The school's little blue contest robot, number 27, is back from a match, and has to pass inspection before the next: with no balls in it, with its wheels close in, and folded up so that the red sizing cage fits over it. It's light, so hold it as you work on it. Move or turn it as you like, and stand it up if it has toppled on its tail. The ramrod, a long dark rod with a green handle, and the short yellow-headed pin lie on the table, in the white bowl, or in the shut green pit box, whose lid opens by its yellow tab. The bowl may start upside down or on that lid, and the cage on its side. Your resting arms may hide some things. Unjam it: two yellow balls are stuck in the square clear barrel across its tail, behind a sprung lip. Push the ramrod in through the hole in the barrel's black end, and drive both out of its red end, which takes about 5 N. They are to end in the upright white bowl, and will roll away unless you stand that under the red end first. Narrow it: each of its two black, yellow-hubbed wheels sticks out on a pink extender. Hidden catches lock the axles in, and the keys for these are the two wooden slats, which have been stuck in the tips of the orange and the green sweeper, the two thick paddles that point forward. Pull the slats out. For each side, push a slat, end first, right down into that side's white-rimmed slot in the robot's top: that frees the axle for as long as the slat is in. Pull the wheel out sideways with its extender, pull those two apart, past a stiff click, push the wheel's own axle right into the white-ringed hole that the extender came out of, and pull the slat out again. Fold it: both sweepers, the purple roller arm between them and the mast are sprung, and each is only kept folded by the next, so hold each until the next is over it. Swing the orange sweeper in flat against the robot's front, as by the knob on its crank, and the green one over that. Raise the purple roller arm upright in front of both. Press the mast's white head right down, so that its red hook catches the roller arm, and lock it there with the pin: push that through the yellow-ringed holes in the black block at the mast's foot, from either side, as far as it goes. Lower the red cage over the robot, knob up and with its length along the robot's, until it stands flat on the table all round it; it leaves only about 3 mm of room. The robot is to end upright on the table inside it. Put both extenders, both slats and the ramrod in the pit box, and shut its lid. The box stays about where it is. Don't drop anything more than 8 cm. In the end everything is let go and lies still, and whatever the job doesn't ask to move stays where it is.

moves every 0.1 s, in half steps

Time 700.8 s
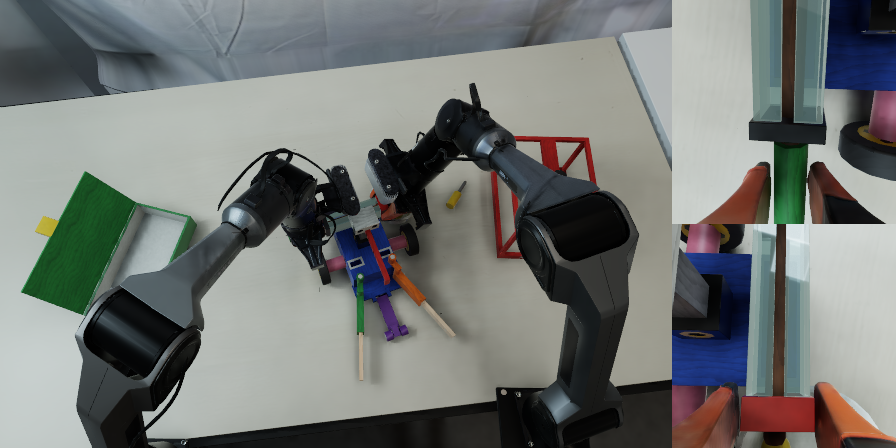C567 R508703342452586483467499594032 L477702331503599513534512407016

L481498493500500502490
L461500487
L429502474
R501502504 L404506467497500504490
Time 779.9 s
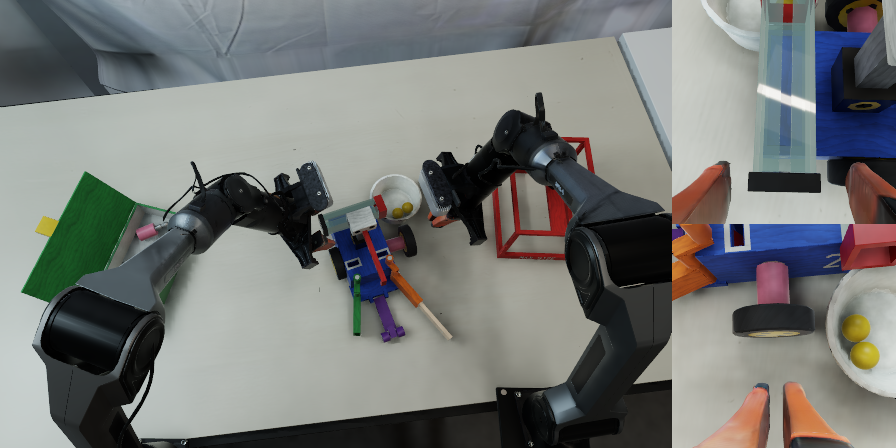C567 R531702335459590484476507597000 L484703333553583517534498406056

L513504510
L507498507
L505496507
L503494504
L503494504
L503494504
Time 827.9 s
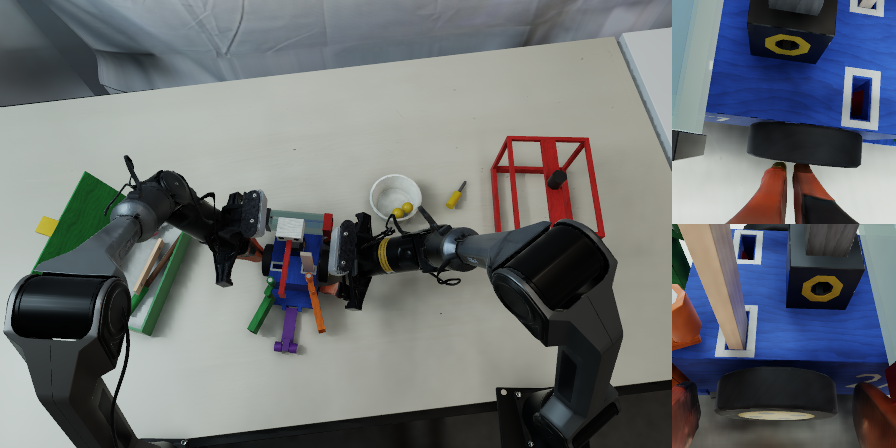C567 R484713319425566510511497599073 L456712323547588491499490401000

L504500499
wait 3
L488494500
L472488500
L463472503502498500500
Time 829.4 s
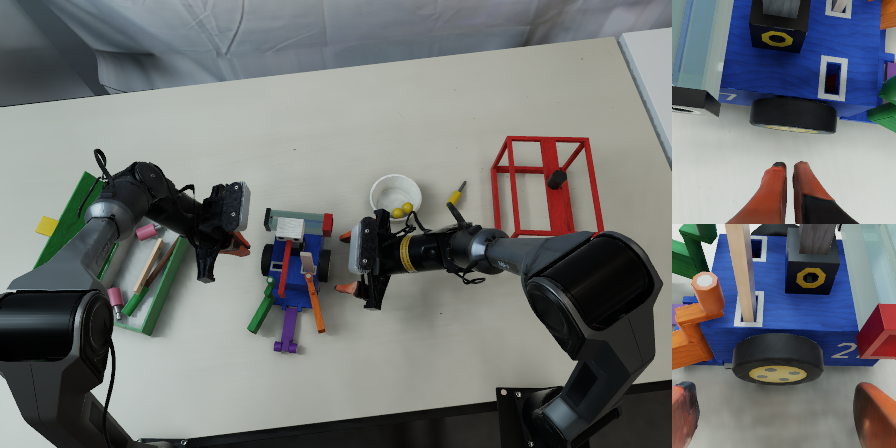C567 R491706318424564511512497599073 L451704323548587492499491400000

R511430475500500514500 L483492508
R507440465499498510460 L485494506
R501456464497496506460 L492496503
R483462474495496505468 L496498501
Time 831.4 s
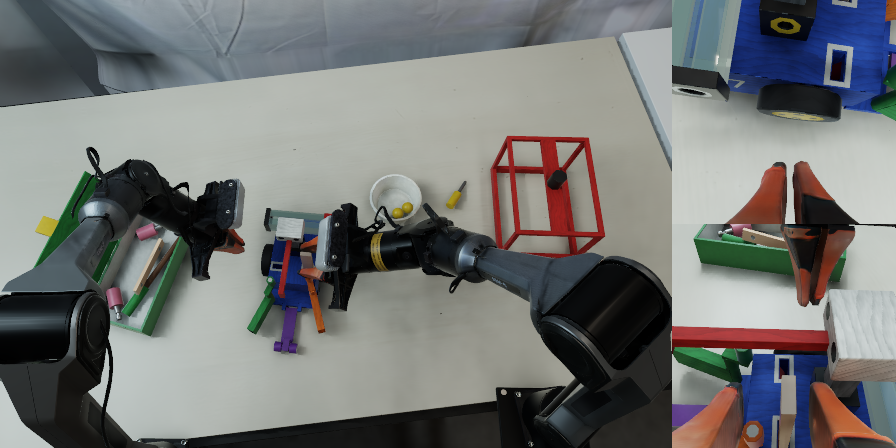C567 R477691314417555509511499599027 L449703324547588493500492400000

R499510506
R501510506
R501510506
R501510506
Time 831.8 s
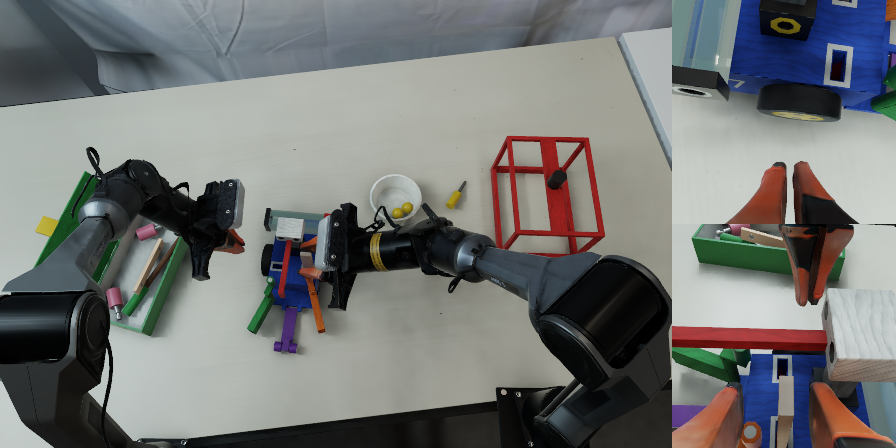C567 R477692315417555510511499599027 L449703324547588493500492400000

R501508504
R502504502
hold
R500500500498500498473
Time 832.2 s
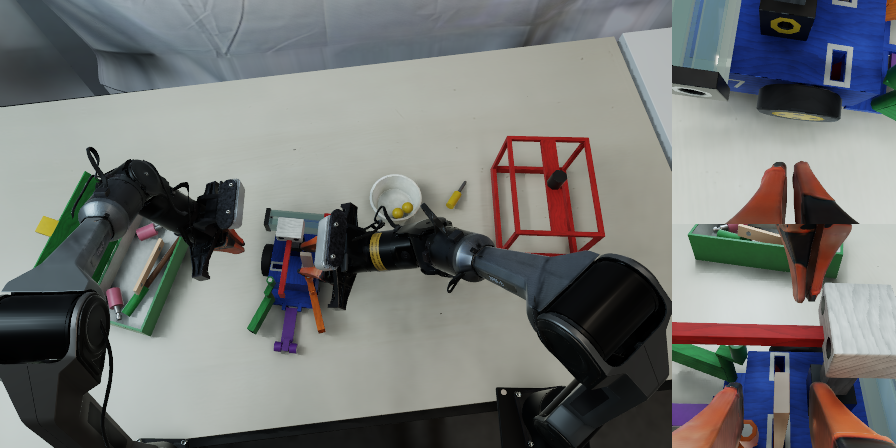C567 R477692315418556510512499599019 L449703324547588493500492400000

R500500500498500498473
R500500500498500498489
R500500498500500500495
R500500498500500500495
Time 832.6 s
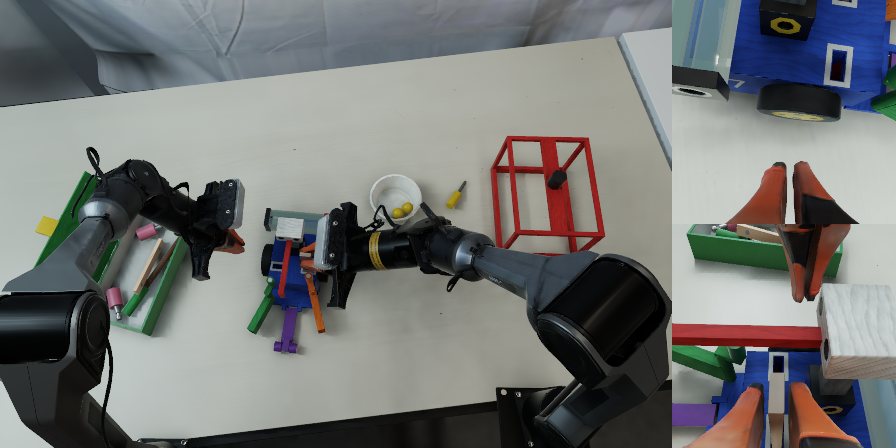C567 R477692315418556510512499599006 L449703324547588493500492400000

R500500498500500500495
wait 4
R502480500
R502460500
R502442498
R500430500
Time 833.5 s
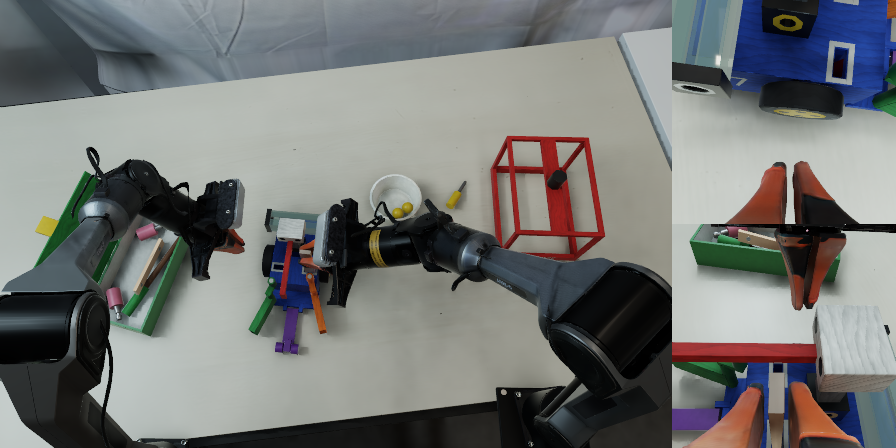C567 R477687315418557510512499599006 L449703324547588493500492400000

R500448500
R500470502
R500486502
R499490504
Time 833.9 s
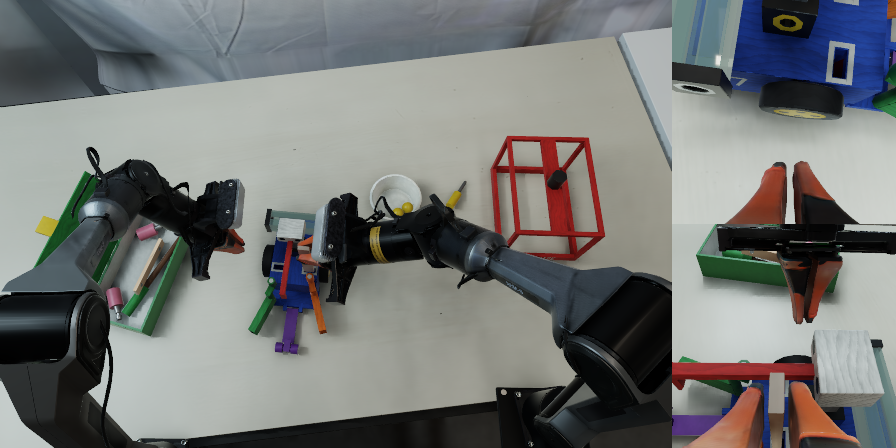C567 R477684315418557510512500599006 L449703324547588493500492400000

R499490504
R499490504
R499490504
R499494504
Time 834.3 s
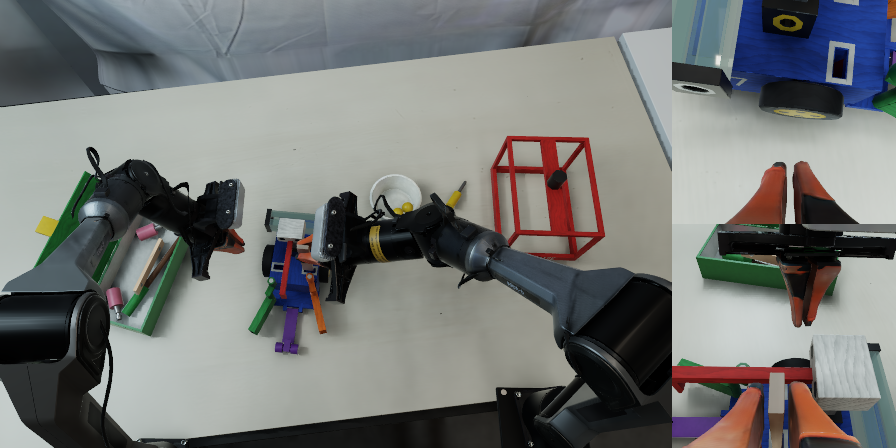C567 R477683315418556510512499599006 L449703324547588493500492400000

R500496502
hold
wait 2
R521498497498510498495
R541494495497522496495
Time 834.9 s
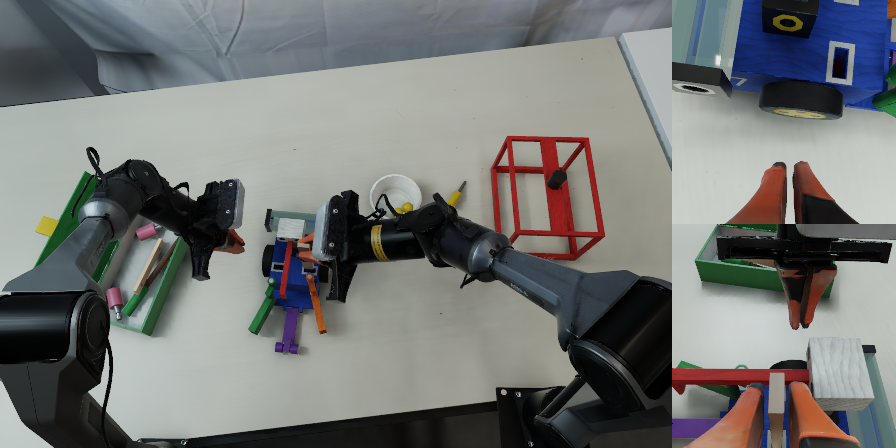C567 R478681315418556512514499599006 L449703324547588493500492400000

R569492495490544499495
R585492497484560502495
R583486501479568509495
R572480506474568517495
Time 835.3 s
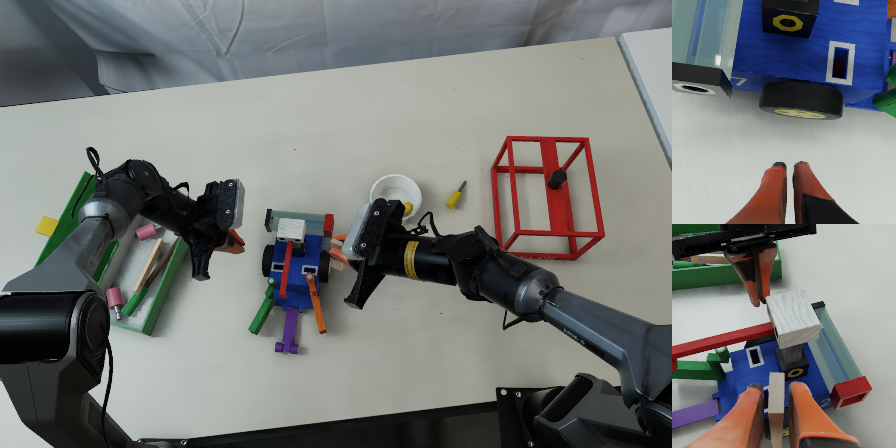C567 R491677315424555534544506590006 L449703324547588493500492400000

R557476510469566524495
R546476514466564530495
R538478517463560531495
R534482521461556533495
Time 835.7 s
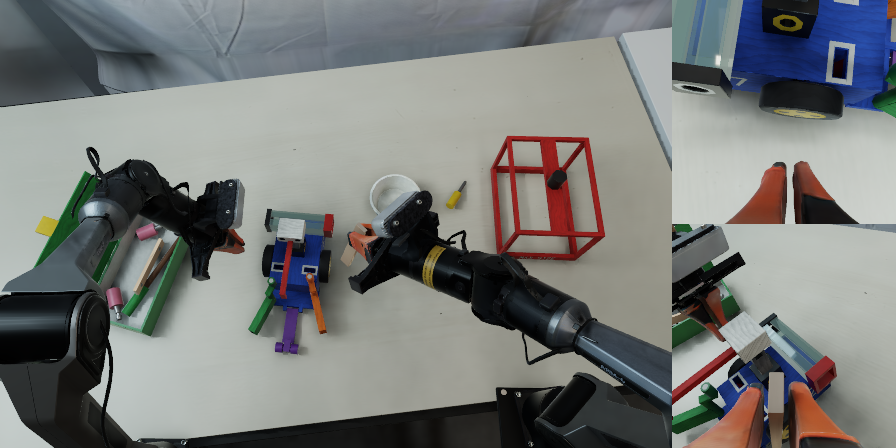C567 R498671318430550551569530565006 L449703324547588493500492400000

R529488522457554533495
R525492522455552532495
R519496525453550532495
R515498526453550534495
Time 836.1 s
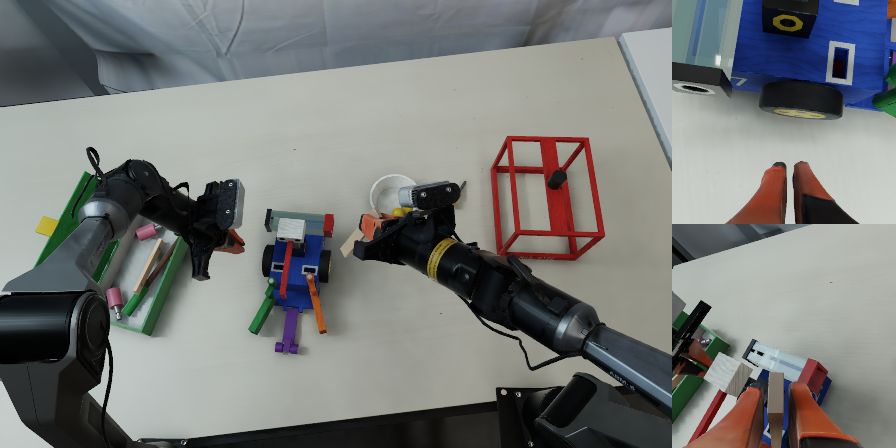C567 R502668323438551560576556532006 L449703324547588493500492400000

R513506526451548534495 L502486514507498509536
R511516526447546531495 L504472529514494516536
R509528525444544529495 L517438555527486528525
R508536527442542526495 L533410573540480536506
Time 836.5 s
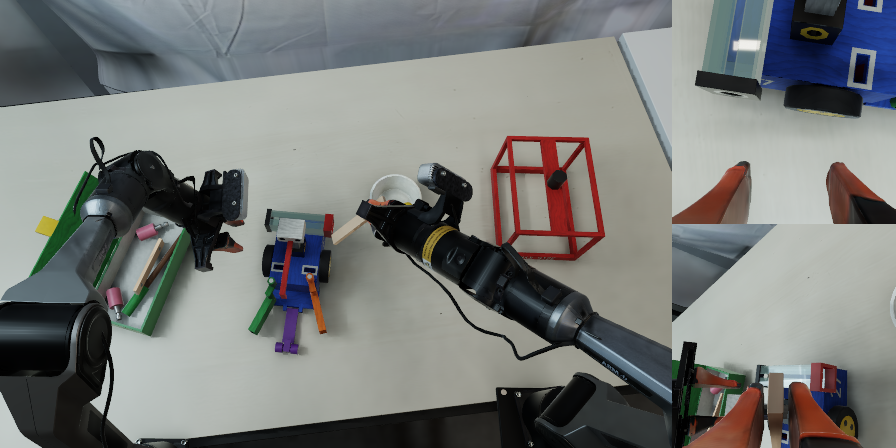C567 R503669327444556562567574494006 L449697329538593502504501400036

R506542527440538526495 L553388568546474534500
R502548527440534528495 L567380555547472528500
R499552526439532530495 L583394527542474520500
R498552528439530530495 L594408507538476515500
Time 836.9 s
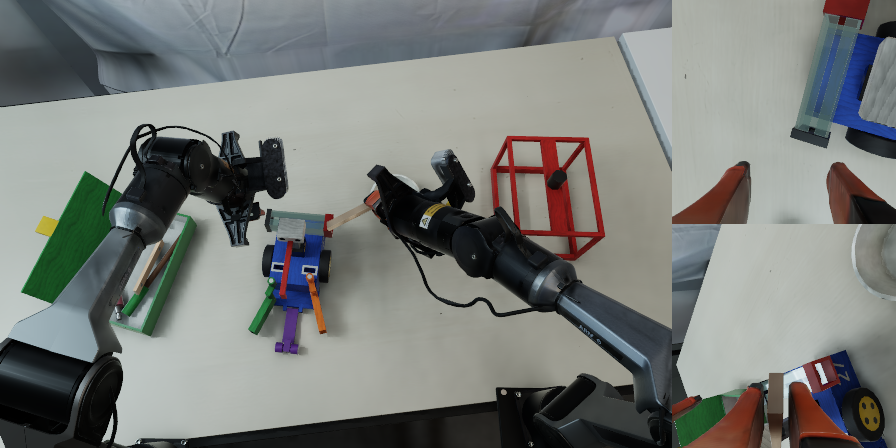C567 R504675332447566553547575454006 L461679336519594528514526404036

R497552534441528534495 L610444495536484515500
R499550540442526539495 L620472494536490519500
R502544545450524540495 L618492508536500517500
R504536547458522541495 L614500521538508515500
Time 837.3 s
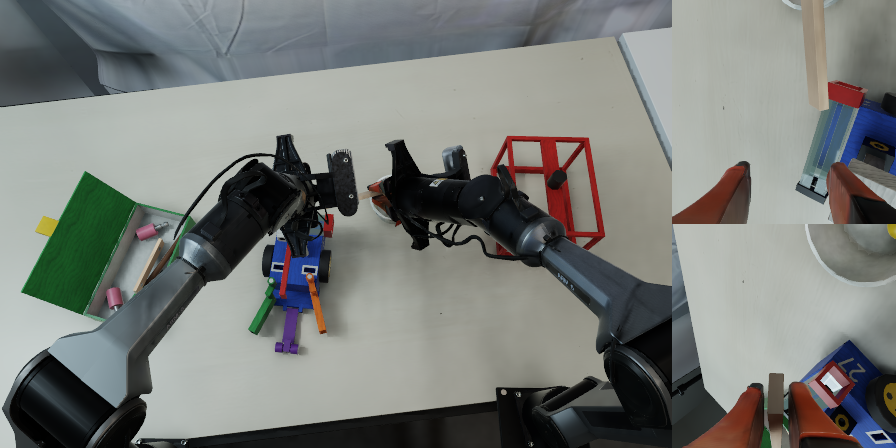C567 R506682340441568543522565427006 L480674334508589546512545411036

R505526541471516532495 L593506527533510510500
R503518535480512528495 L575504526527510506500
R500512518488504517495 L548500521516508500500
R496508503493500509495 L528498514510504497500
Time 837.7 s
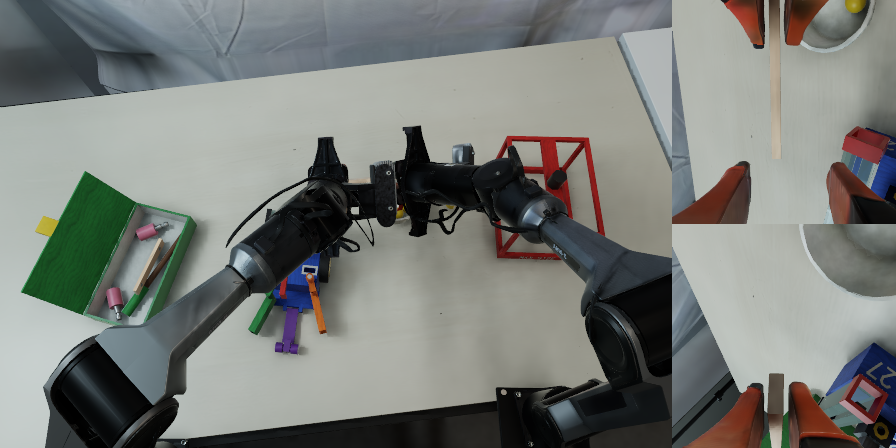C567 R508684347437565542506559419006 L489675336506583556506555417036

R494508497496498503495 L517498508504502497500
R493508495 L513498506
R493508495 L513500506
R495508495 L513502506
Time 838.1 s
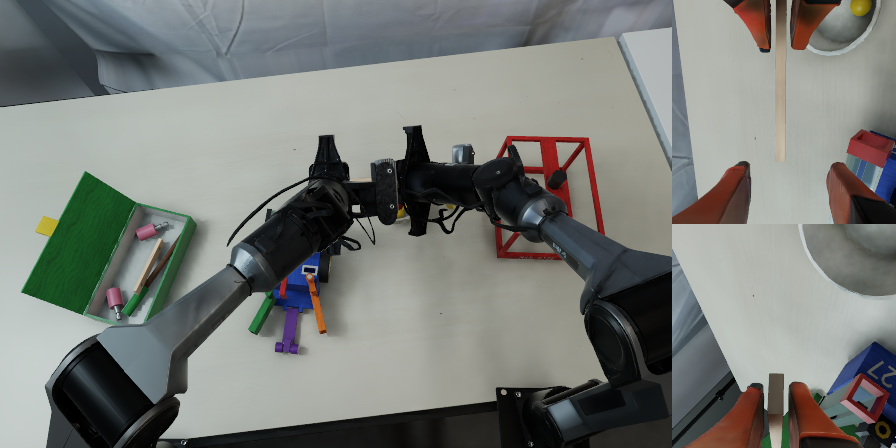C567 R508684347436564542506558419006 L490675337506582556506556417036

R495506495 L509502505
R495504495 L508500503
R496502497 L506498501
hold
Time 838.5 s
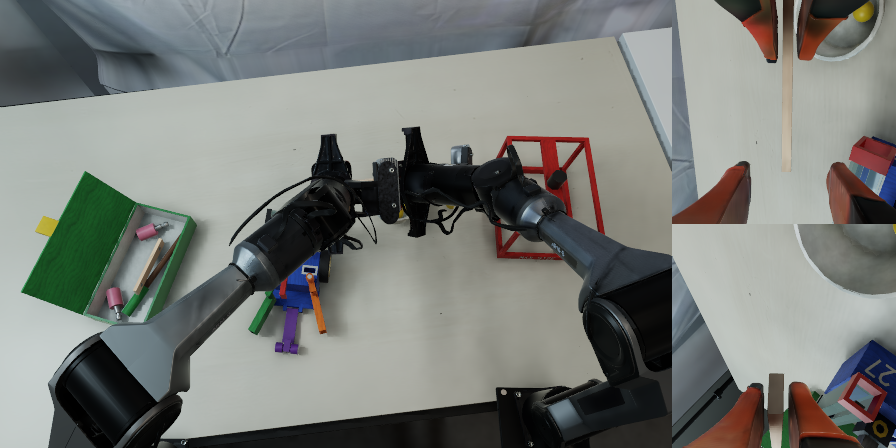C567 R507685347436565541506558419006 L491675338507582557507556418036

hold
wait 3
L499508506
L500516512
L503528523
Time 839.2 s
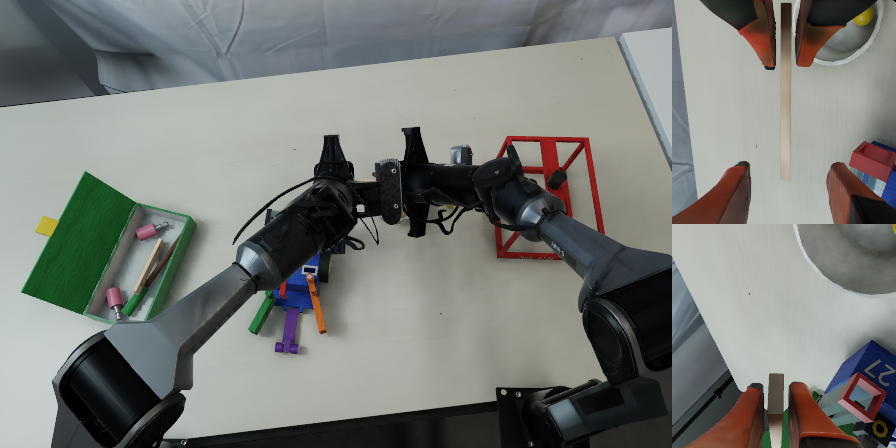C567 R507685346436565541506558418006 L492676338507582557506557418036

L504538531
L499538534
L495534534500498498500
L494524527
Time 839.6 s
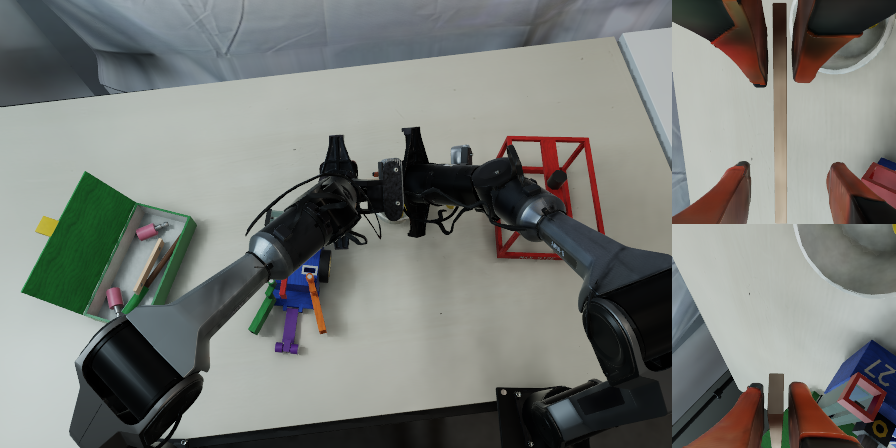C567 R507685346436565541506558418006 L493683343508582556506556417036

L495516522
L496508514
L495502509
L493500505
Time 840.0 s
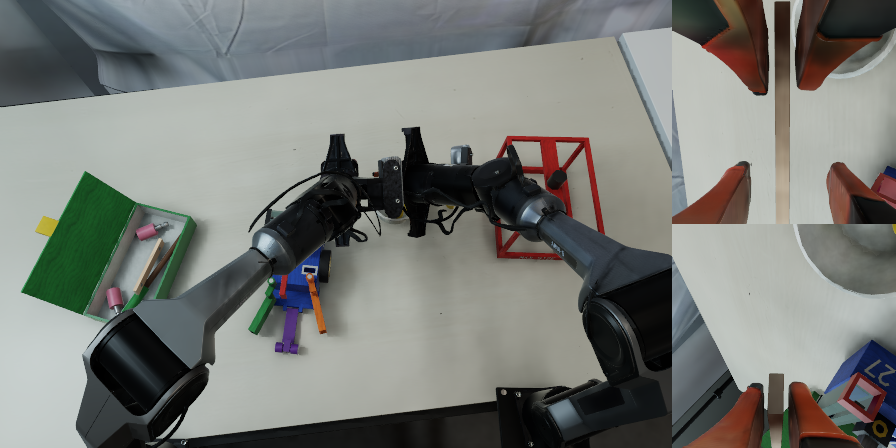C567 R507685346436565541506558418006 L493685344508582557506556418036

L493498505
L493498505
L493498505
L494500503
L496500501
hold
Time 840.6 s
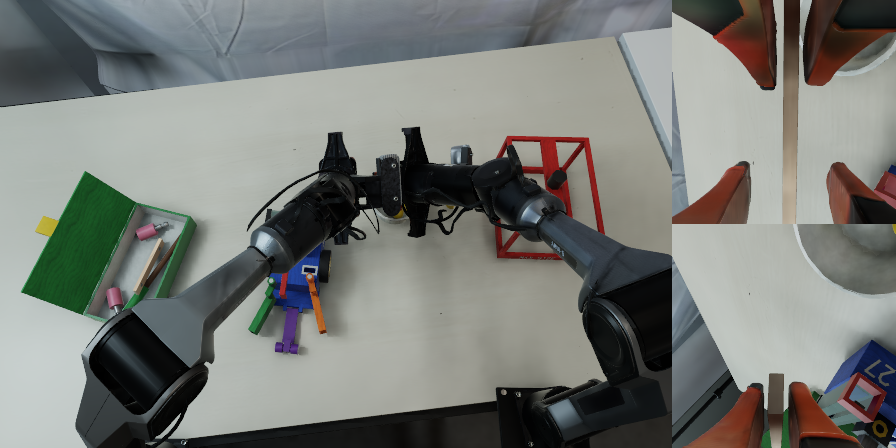C567 R507685346436565541506558418006 L493685345508582557507557418036

L498500500500500500464
L498500500500500500464
L498500500500500500480
hold
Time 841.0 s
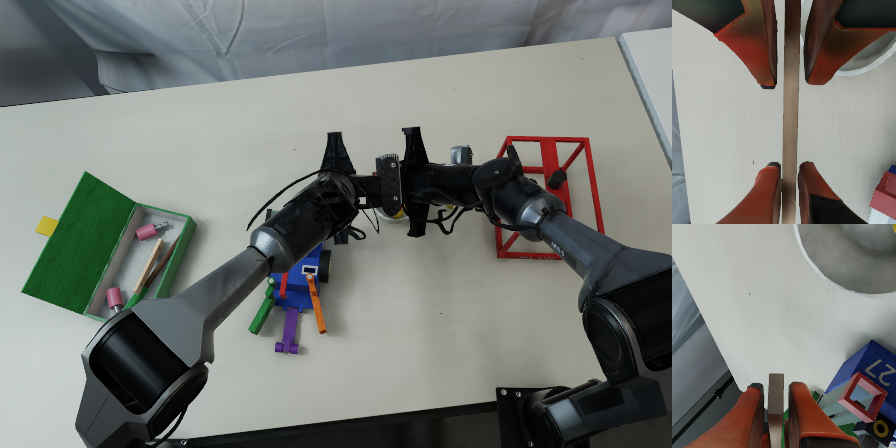C567 R507685347436565541506557418006 L493685345508582557507557418005

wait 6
R500500500500498500518
R500500500500498500518
R500500498500500500512
hold
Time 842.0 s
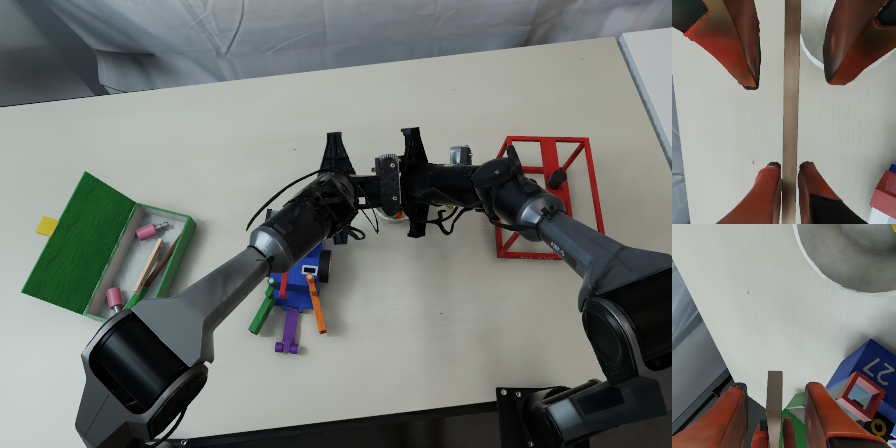C567 R507685346435564540506558418022 L492685345508582557507556418005

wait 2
R511490495
R520482489
R531472482
R539466477
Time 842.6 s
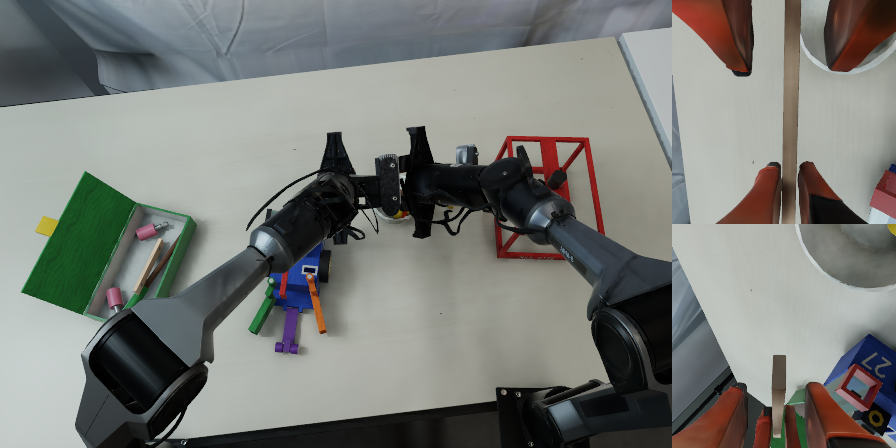C567 R509682345435564541506558419022 L492685345508582557507556418005

R537470477 L474492500498492498496
R531476480 L447486501497484496496
R520486487 L402474497493470491496
R511494491 L370468491488458486496
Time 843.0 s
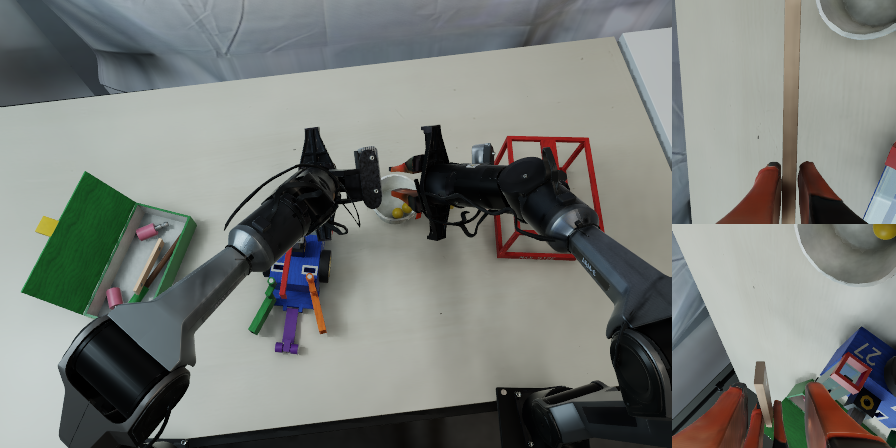C567 R513678342435564541507558419022 L482681346504582557515556418005

R507498495 L352470474486450482496
R506500497 L348474459485448480496
R506500497 L355486438485450476496
R506500497 L363496425485454474496
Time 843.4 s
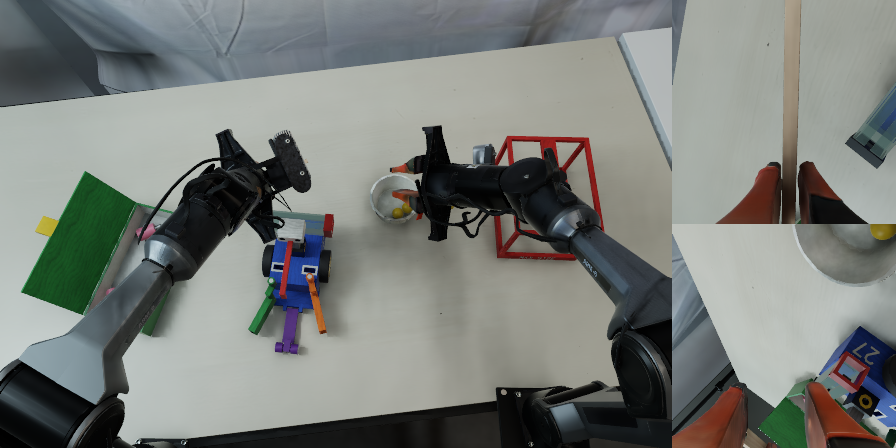C567 R514678342435564541506558419023 L456676339498585553543548423005

R504498499 L371526424489458476496
L378550431492462481496
L380570449496466487496
L378580465497466494496
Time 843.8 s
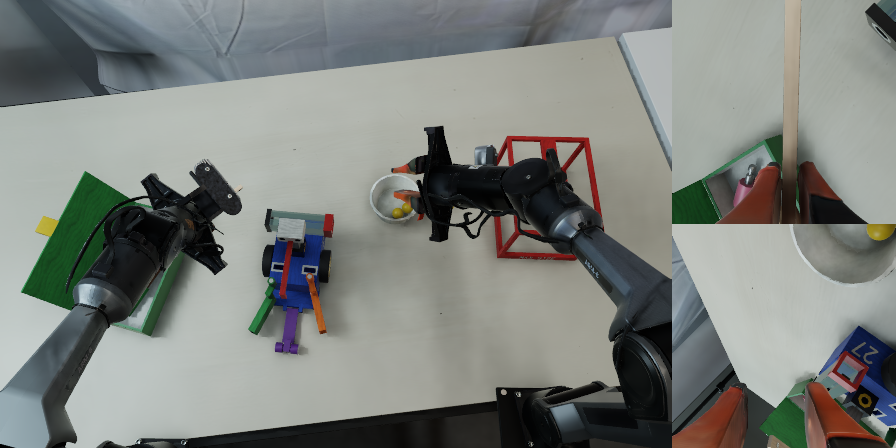C567 R514678342435564541506557418023 L434684327494588548563540433005

L374580473494466497496
L370576474492464501496
L369572466490462501496
L368576458486462502496
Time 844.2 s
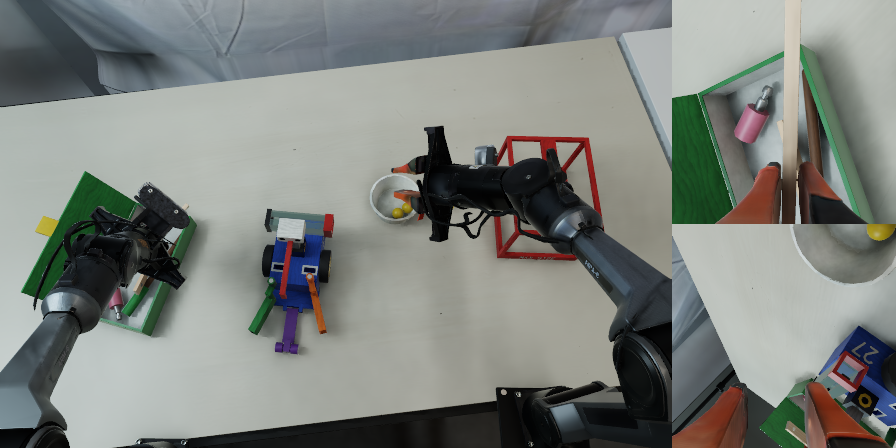C567 R514678342435564541506557418023 L412695322484590542576538447005

L381568454486464500496
L396560452486468500496
L436544467490478499496
L470530482494490499496
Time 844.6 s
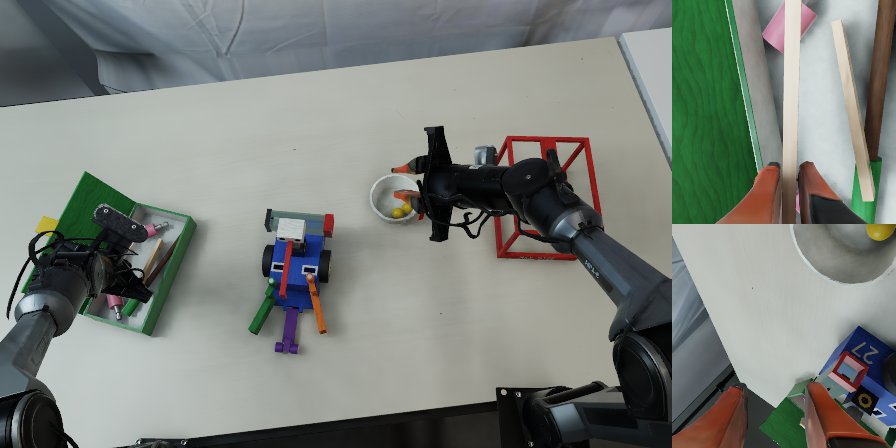C567 R514678342435564541506557418023 L396703315478592533584535458005

L491540495
L498556500
L500560498
L500552498
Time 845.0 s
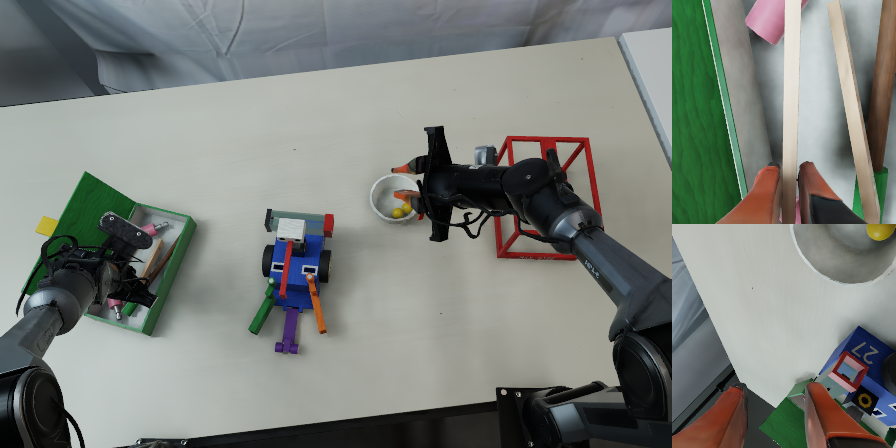C567 R514678342435564541506557418023 L395710315478592533583535458005

L500532498
L502518498
L502512498
L502512498
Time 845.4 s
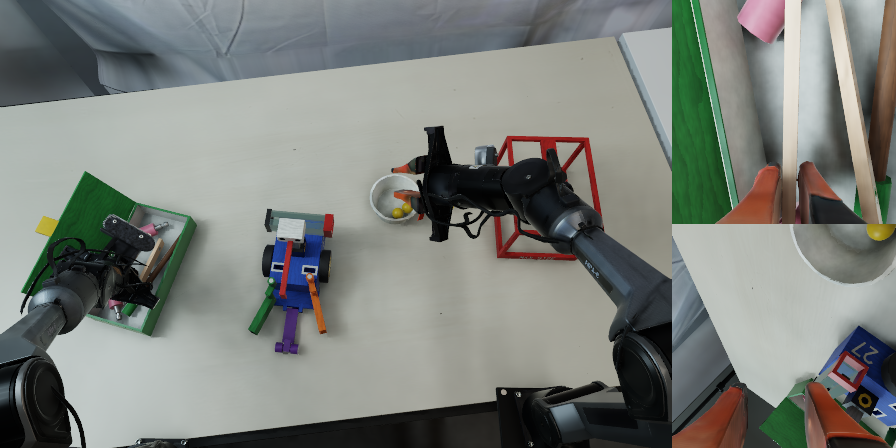C567 R514678342435564541506557418023 L395712315477592533583536458005

L503512496
L503510496
L501508496
L500504498
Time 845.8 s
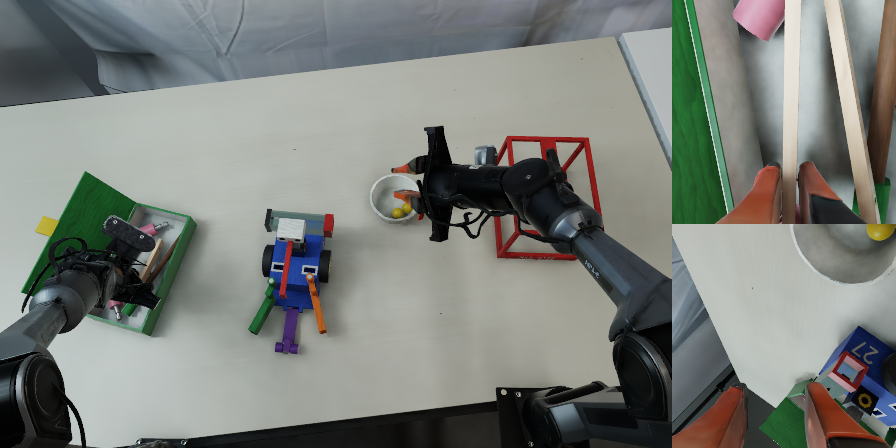C567 R514678342435564541506557418023 L395713315478592533584535458005

hold
hold
hold
L500502498498498500514
L500502498498498500513
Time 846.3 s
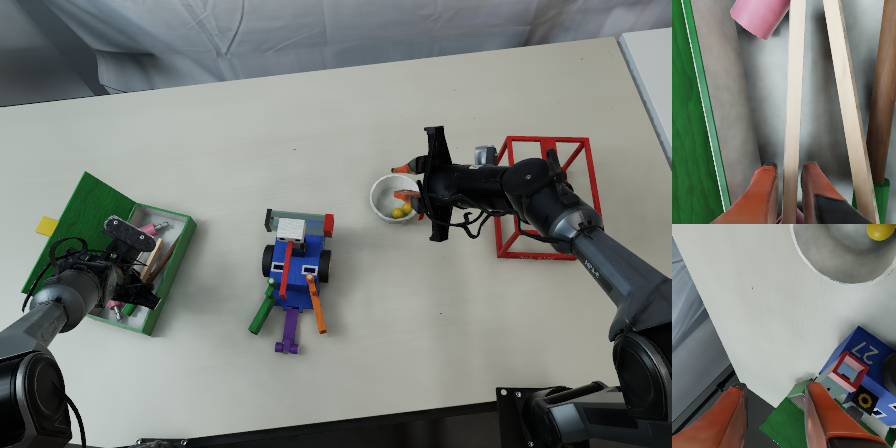C567 R514678342435564541506557418023 L395714315478592532584535459013

L500500498500498500508
hold
hold
hold
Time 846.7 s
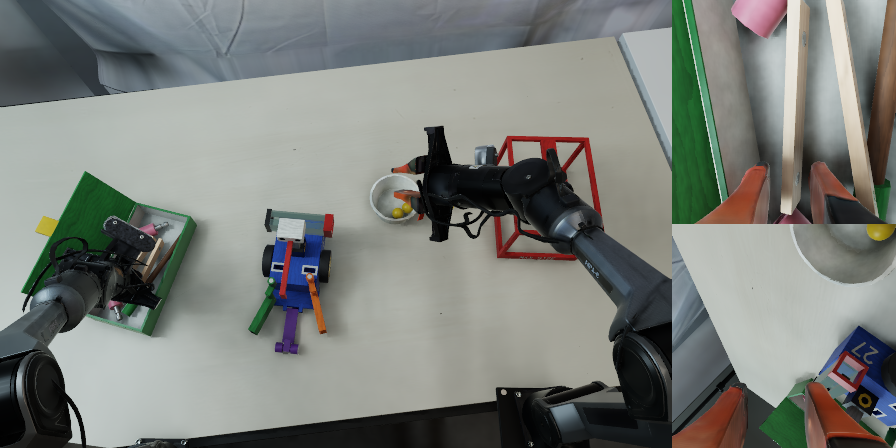C567 R514678342435564541506557418023 L395714315478592532585535459017

L500476500
L500452500
L506442501502500500520
L511442508506498497520
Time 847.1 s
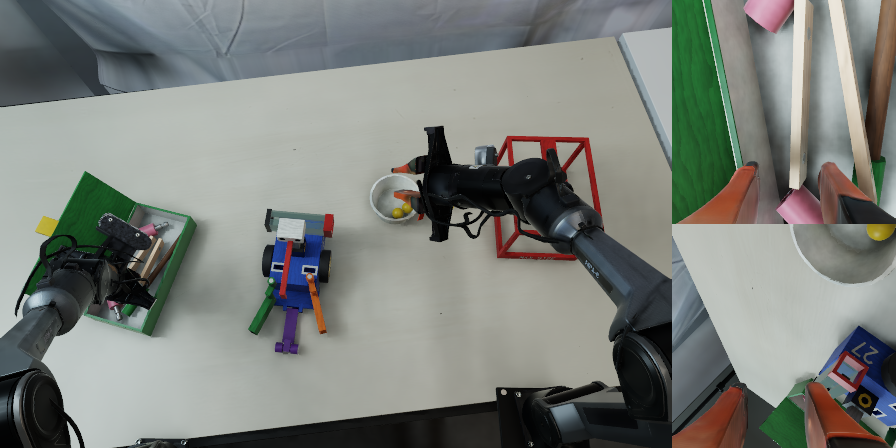C567 R514678342435564541506557418023 L395708313477592531584535459031

L525410507516486488509
L538374505523476479500
L513352506529472468500
L485350508528472459500
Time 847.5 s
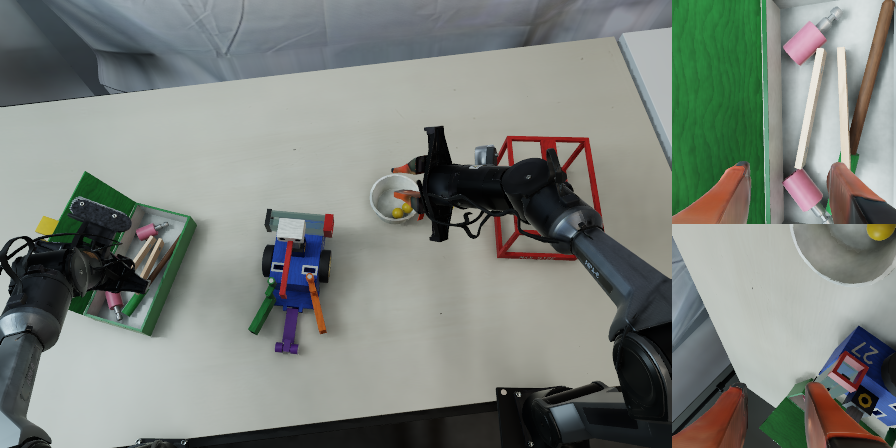C567 R514678342435564541506557418023 L398689314483591538593528475036

L441376518525484451500
L413400529524492445500
L402440537528502445500
L402474539530506445500
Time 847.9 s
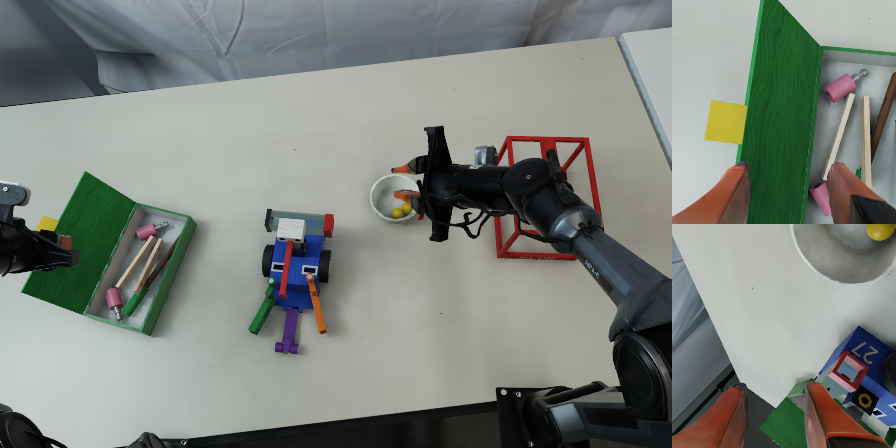C567 R514678342435564541506557418023 L383675318506587549599501485036

L423494532526508455500
L444498527523506467500
L471494518517504482500
L490490513511504491500
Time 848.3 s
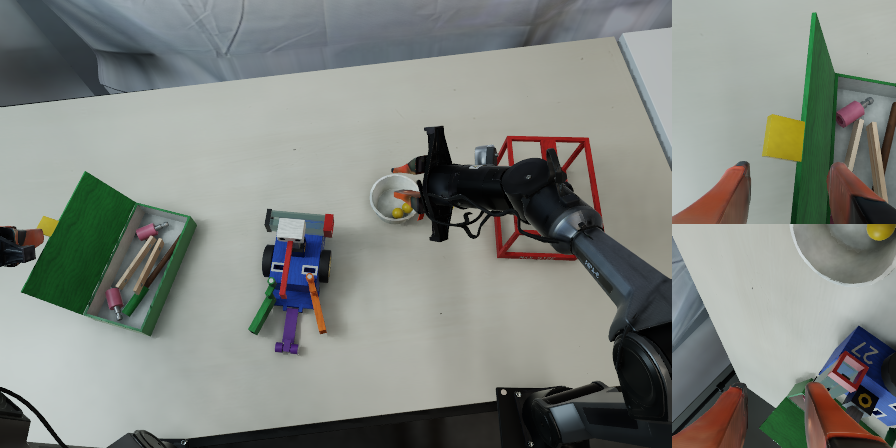C567 R514678342435564541506557418023 L373677321522580556597485484036

L499488510506504497500
L499488508506502499500
L499488508
L499488508
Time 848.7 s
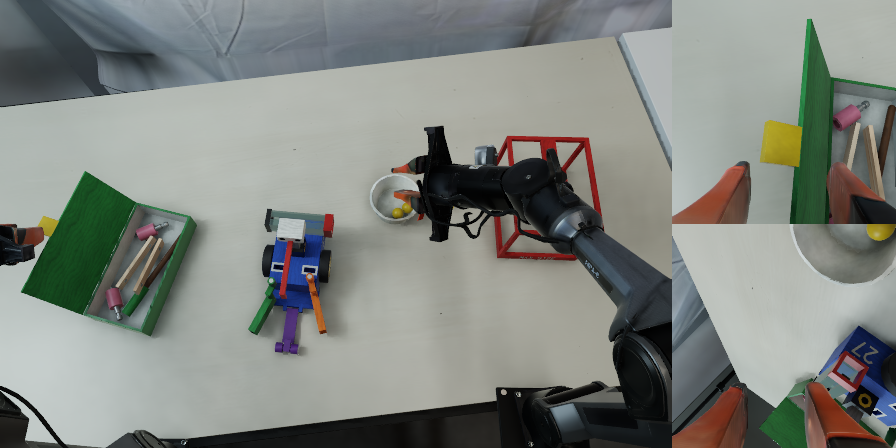C567 R514678342435564541506557418023 L373676322523579557597484482036

L499490506
L497494504
hold
hold
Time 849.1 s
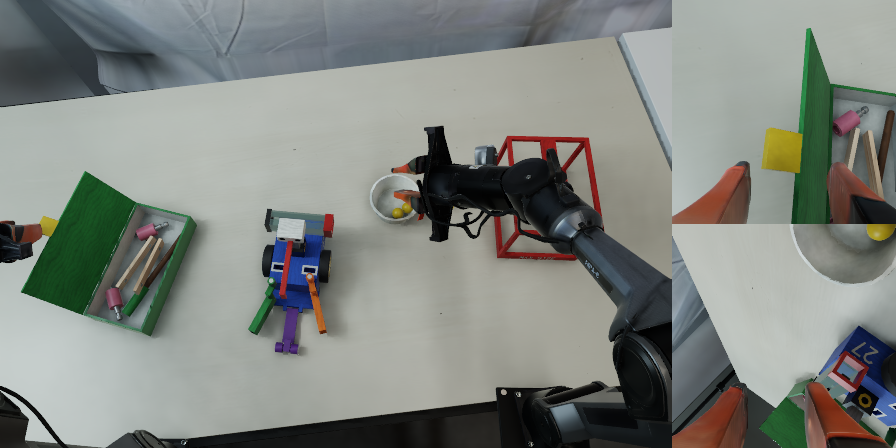C567 R514678342435564541506557418023 L373676322523578559597484482036

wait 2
L492508499507498493500
L484516498516494486500
L484518500516494486500
L492520501512496487500
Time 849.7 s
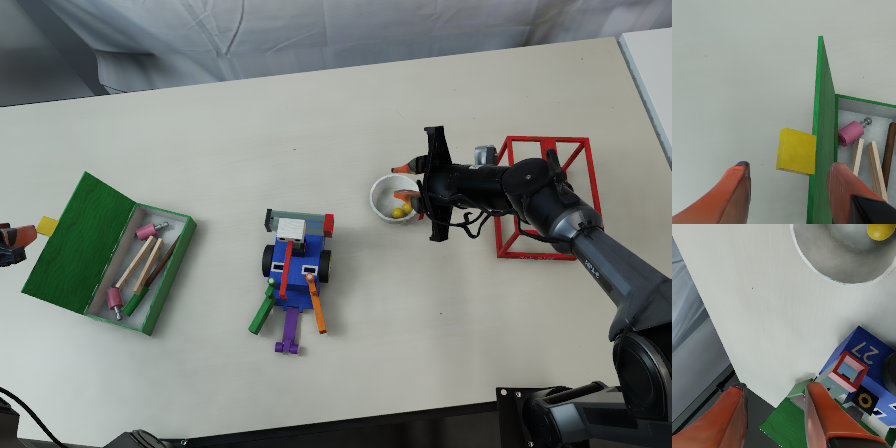C567 R514678342435564541506557418023 L370677322526572565597480483036

L503524508506502489500
L512528516504506486500
L525538528500512484500
L533544537500516482500
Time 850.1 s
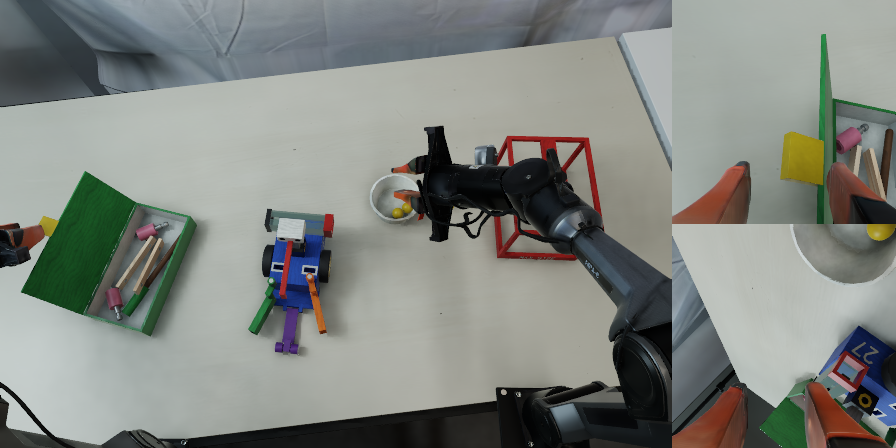C567 R514678342435564541506557418023 L371682325533568565594473481036

L530530532500514488500
L525516522501512494500
L521500509500508502500
L522494503499506508500
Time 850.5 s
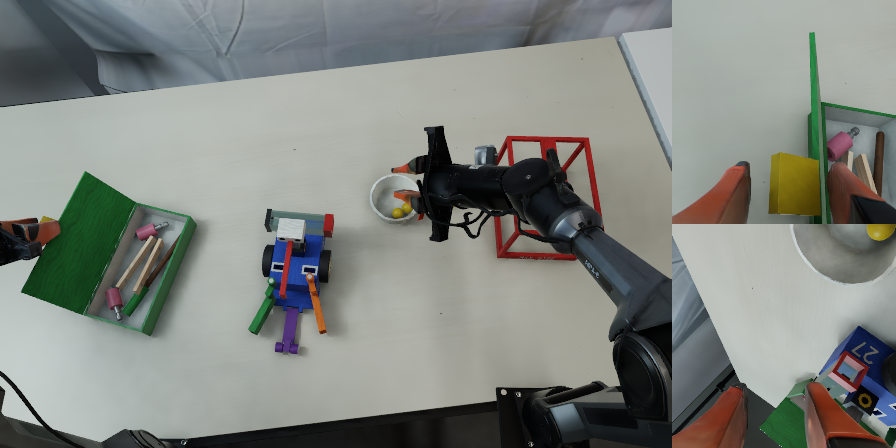C567 R514678342435564541506557418023 L374685328539567564592470476036

L552484491494504531500
L582474479489504553500
L599482471485502569500
L608494466482500570500
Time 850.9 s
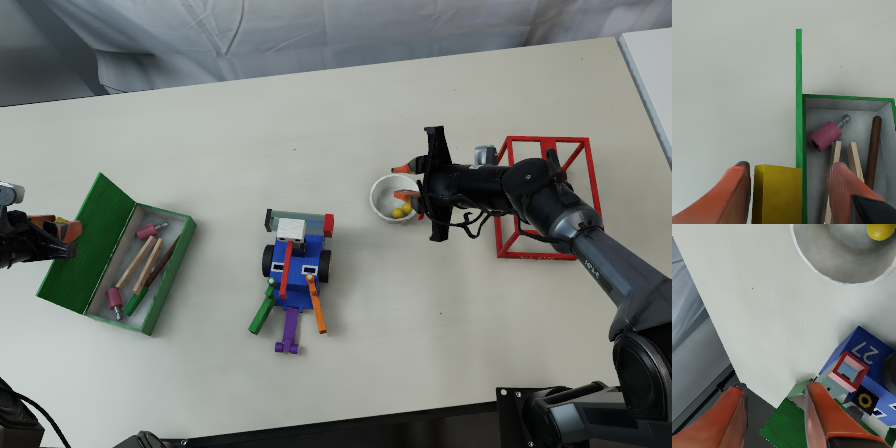C567 R514678342435564541506557418023 L387681326520578559596496474036

L604516466482496570500
L591530466483492568500
L558524477491492549500
L541530481494490544500
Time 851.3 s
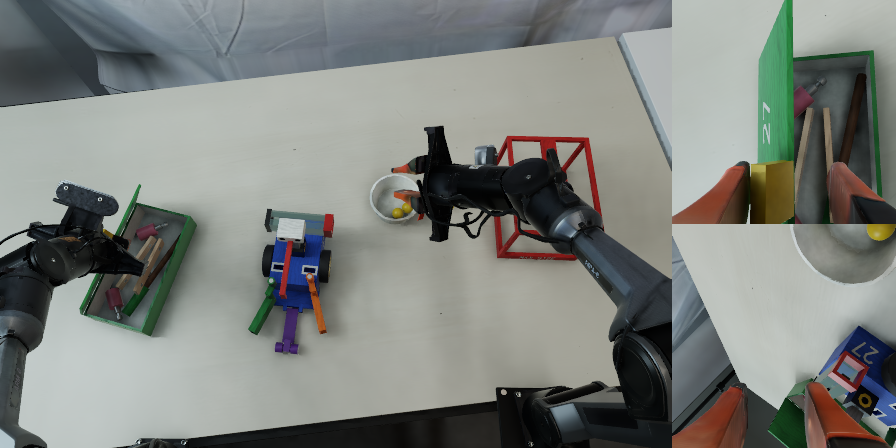C567 R514678342435564541506557418023 L403685320491586550593525473036

L532524490499492536500
L542534488497492538500
L537524493501494536500
L540542491500490544500
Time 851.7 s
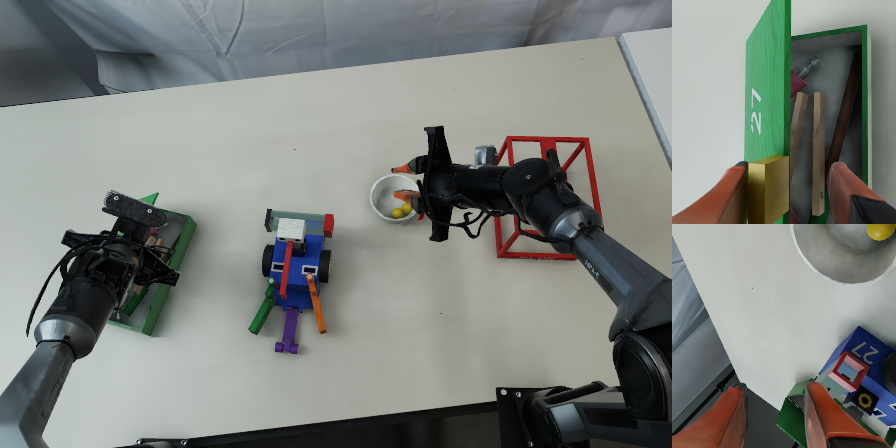C567 R514678342435564541506557418023 L409690318471584546587543476036

L525538493501492536500
L532556490498488546500
L530568490497486552500
L528578488498482556500
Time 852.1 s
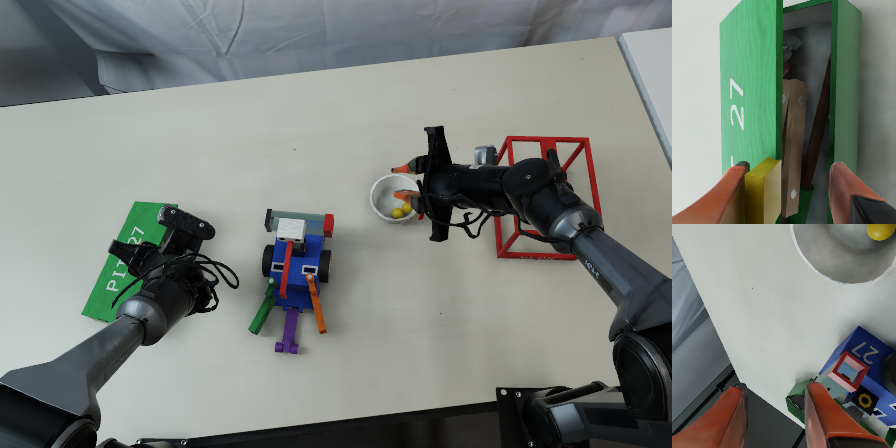C567 R514678342435564541506557418023 L415701316447575540575563479036

L519560491501488540500
L517540492503494523500
L516522498505500511500
L514512502505502505500
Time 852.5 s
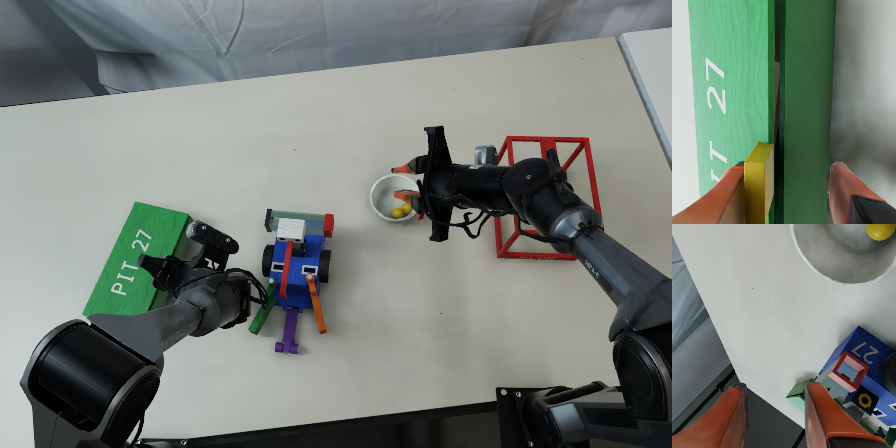C567 R514678342435564541506557418023 L417709314436568536566573482036

L511506506
L507500505
L505498505
L505498505
